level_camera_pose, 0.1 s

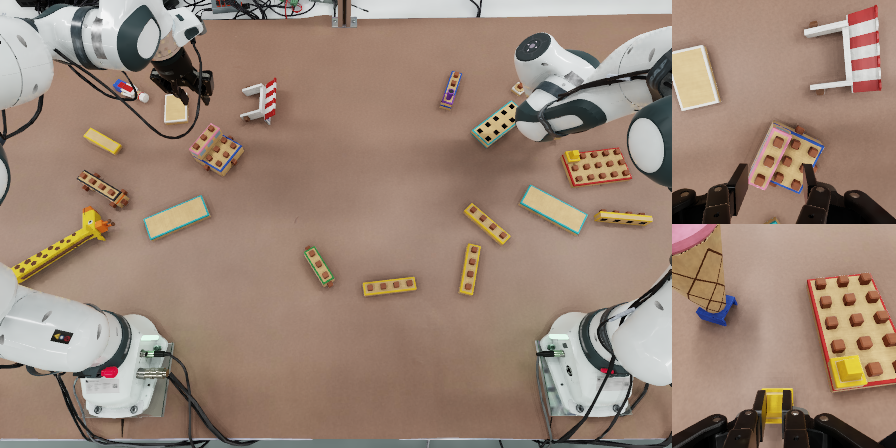R 580 981 643, 54 84 1, 2 0 -100, 17. L -350 853 642, 7 100 0, 99 -7 -12, 50. Camera 1038, -1 94 35, 100 1 0
R645745411554584501502500400017 L413713411507600500599493488050

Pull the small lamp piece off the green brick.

R645745412554584502502500400000 L406711414502600499599498485050
